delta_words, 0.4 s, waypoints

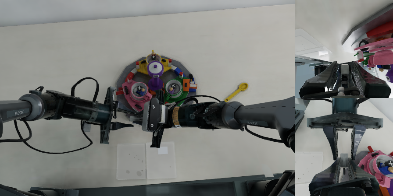R -52 606 221, -82 54 17, 9 -17 98, 16. L -81 614 225, 78 62 4, 9 -18 98, 37. Camera 695, -4 90 43, 100 4 0

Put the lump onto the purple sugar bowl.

R right 0 tipaway 0 close 16 L tipaway 0 close 37
